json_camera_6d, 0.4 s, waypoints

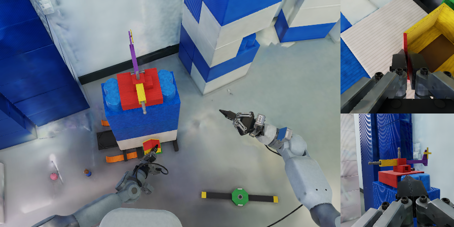R 184 -9 1085, -89 -44 -9, 40 -86 31, 0. L -68 160 1488, 36 -58 73, -63 42 65, 4. Camera 1570, 2 -40 -92
{"right": {"position": [0.184, -0.009, 1.085], "rotation": [0.214, -0.244, -0.946, 0.399, -0.862, 0.312], "gripper": 0.000}, "left": {"position": [-0.068, 0.160, 1.488], "rotation": [0.688, 0.692, 0.217, -0.631, 0.425, 0.649], "gripper": 0.004}}

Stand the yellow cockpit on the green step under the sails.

{"right": {"position": [0.184, -0.009, 1.085], "rotation": [0.212, -0.244, -0.946, 0.400, -0.862, 0.312], "gripper": 0.000}, "left": {"position": [-0.067, 0.158, 1.489], "rotation": [0.690, 0.690, 0.218, -0.629, 0.421, 0.654], "gripper": 0.000}}
